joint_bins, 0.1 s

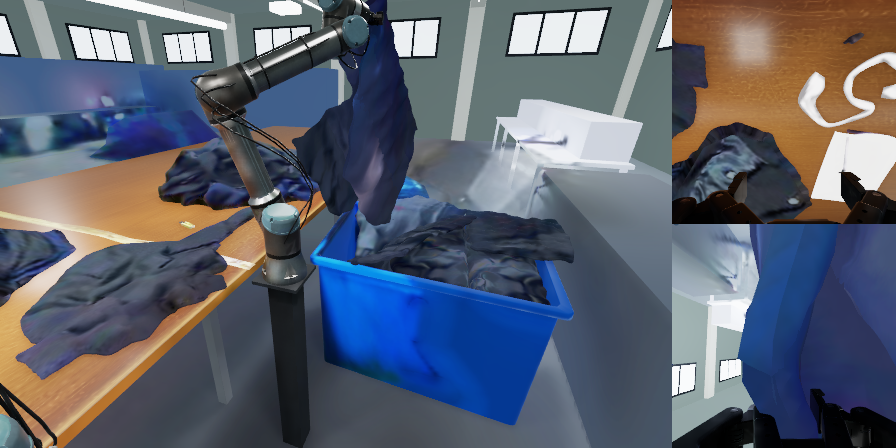R joints -48 -108 85 -150 -55 -5, -147 -904 790, -21 -97 -11, 98 -21 0, 37. L joints 71 -125 113 -104 -83 -17, 379 430 402, 46 -1 -89, 0 100 -1, 88. Camera -480 445 600, 31 -86 -40, -94 -34 0

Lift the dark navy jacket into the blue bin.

137 137 126 120 126 129 1 128 128 128 128 128 128 255
